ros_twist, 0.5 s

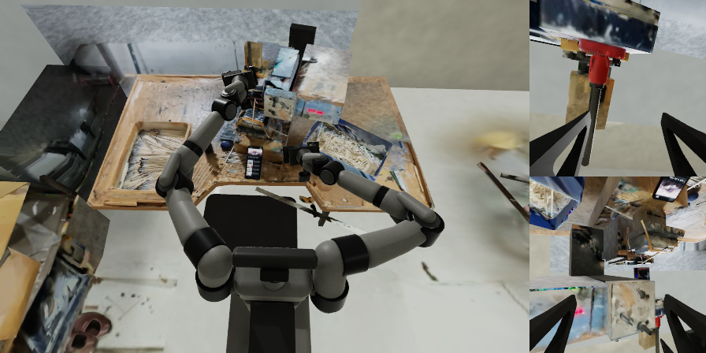R 504 -93 328, 84 19 -51, -22 98 1, 89. L 714 127 509, 97 7 -23, -11 98 -18, 73. Camera -154 13 1192, 52 2 -86, 2 -100 -1

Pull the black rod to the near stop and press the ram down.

right_twist: {linear: {x: 0.000, y: 0.000, z: 0.000}, angular: {x: 0.00, y: 0.00, z: 0.00}}
right_gripper: {position: 0.089}
left_twist: {linear: {x: 0.029, y: -0.041, z: 0.090}, angular: {x: 0.33, y: -0.36, z: -0.28}}
left_gripper: {position: 0.055}
